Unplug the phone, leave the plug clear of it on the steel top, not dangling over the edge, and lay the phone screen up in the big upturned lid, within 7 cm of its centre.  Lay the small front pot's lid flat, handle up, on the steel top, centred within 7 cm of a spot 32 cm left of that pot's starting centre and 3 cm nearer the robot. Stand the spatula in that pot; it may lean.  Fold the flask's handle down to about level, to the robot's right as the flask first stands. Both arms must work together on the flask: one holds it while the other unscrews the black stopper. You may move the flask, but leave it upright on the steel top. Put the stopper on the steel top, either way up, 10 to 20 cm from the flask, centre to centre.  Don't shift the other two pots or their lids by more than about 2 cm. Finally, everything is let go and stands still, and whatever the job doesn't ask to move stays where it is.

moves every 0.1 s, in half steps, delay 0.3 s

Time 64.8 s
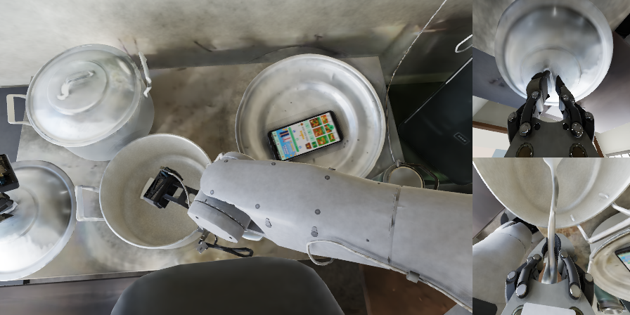C572 R485666271481598504545506589012e565567246 L378671272514598512557502418010e370603188

R498512500 L520572498
R500506500500502500520 L510550497
R500504500500500500520 L507536495
R500504500500500500516 L502522496
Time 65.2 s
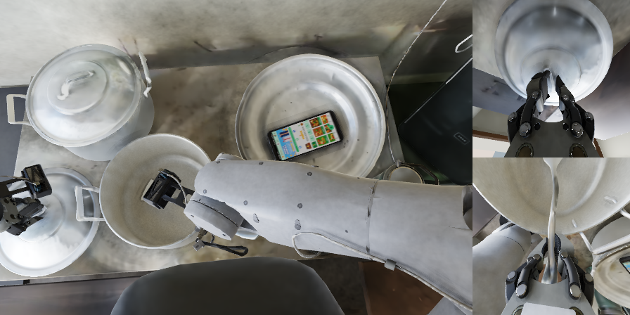C572 R484670272481598503545506589012e562569249 L382688273514598511557501418010e369610190

L500516496
R500492500 L498508496500500500527
R500482500 L498506496498500500527
R500458502 L499504494498500502521
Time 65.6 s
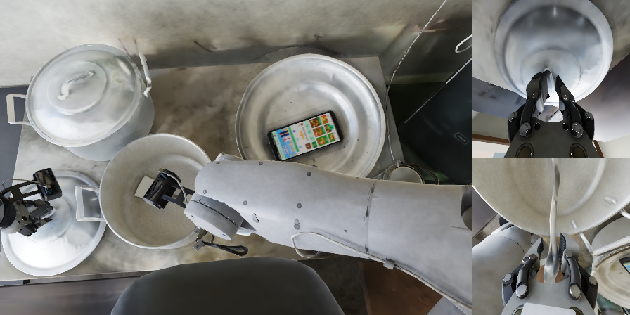C572 R484671272481598503545506589030e562569249 L383696273515598511556501417010e368613191

R502440504502502504500e529492487 L500504496500500500505
R513424509507508513510e563488474 L500494496
R525416512510514521510 L499484494
R541414514515520534516 L500456498500498500500
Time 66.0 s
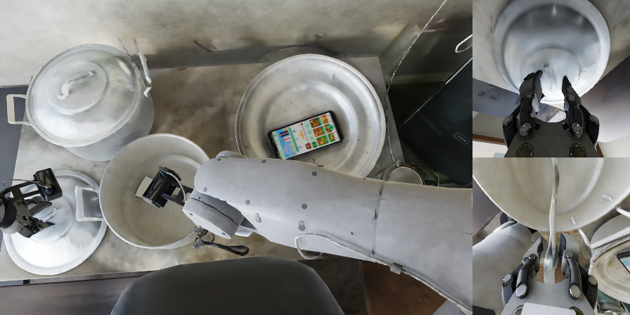C572 R485666272482598503546506589030e564568247 L383696273515598511556501417035e368613191

R552416519518526542511 L500436500502496498500
R567420519520530546516 L500408502509492493509
R569420519521530548511 L498392498513488487509e530404463
R561428516520526544514 L494378495520480484518e543396446
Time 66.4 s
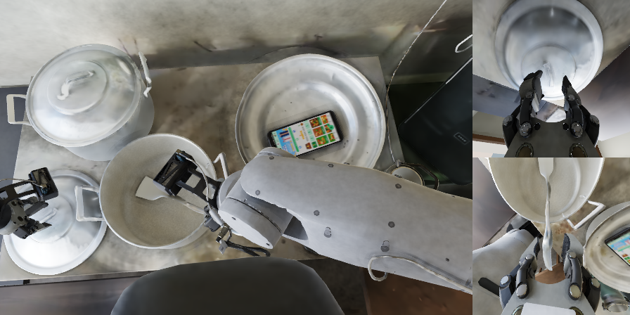C572 R490650275466593514554507584046e582567239 L383691272516598511558500418035e369609190

R553436513516524538509 L493378489520476482514
R537454510511516527508 L495390489520478482517
R523468506508510519500 L495404493518480484511
R512484503505506511500 L497434494511484487510
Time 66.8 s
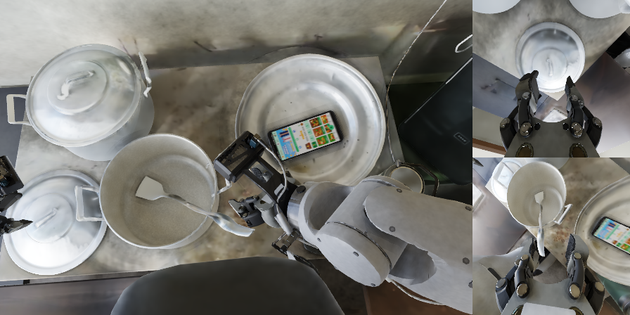C572 R503635279445575535567515573064e609577225 L384668272526594524566501425052e375593182

R502494500 L494456495509488493505
L496480498504496496500e502506484
L498494498e495512493
hold
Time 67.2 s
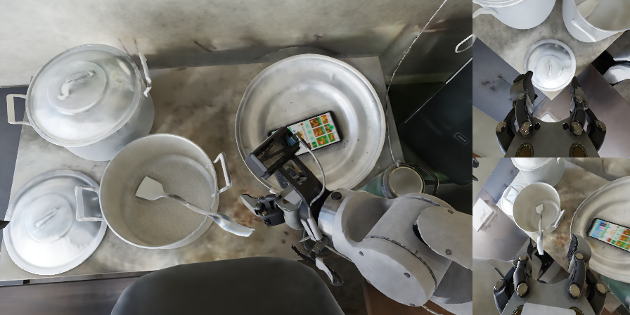C572 R507630280439567543570519569069e618586220 L384651271532587537575501434068e381585173

hold
hold
hold
hold
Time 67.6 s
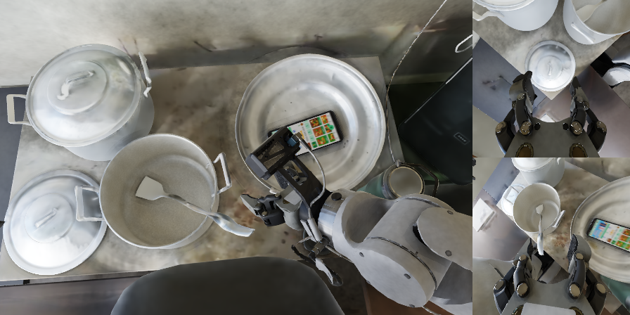C572 R507630280439567543570519569069e618586220 L384649271532586539576501435069e382586172

hold
hold
hold
hold
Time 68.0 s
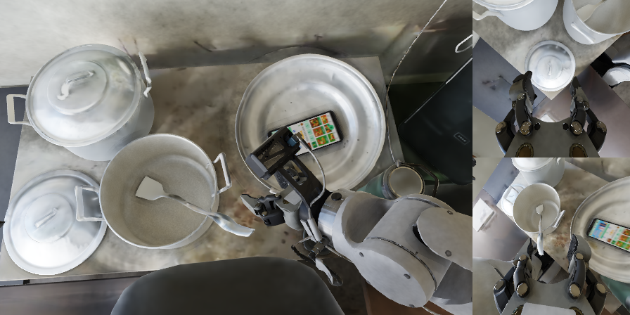C572 R507630280439567543570519569069e618586220 L384649271532586539576501435069e382586171

hold
hold
hold
hold
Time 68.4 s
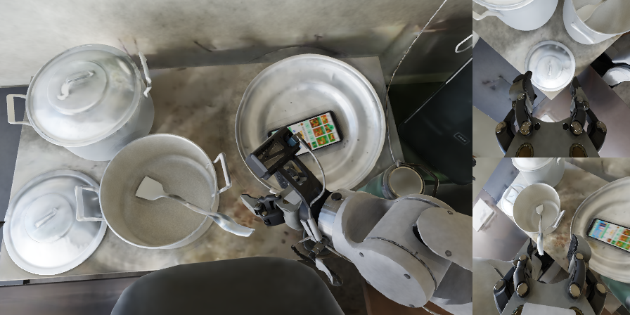C572 R507630280439567543570519569069e618586220 L384649271532586539576501435069e382586171

hold
hold
hold
hold
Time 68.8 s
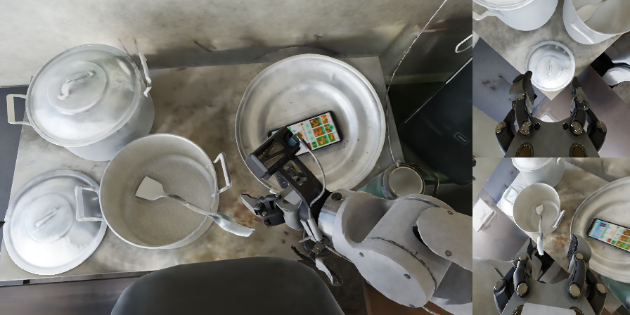C572 R507630280439567543570519569069e618586220 L384649271533586539576501435069e382586171

done
